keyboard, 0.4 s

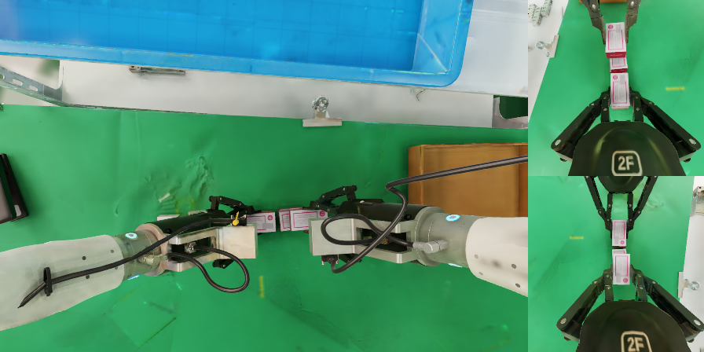R 138 615 -84, -42 91 -3, -7 0 100, 35. L 41 664 -94, 64 77 4, 5 0 -100, 36. Camera 679, 9 100 -1, 100 -9 0

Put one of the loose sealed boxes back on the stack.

R> x9 L> w1 z14
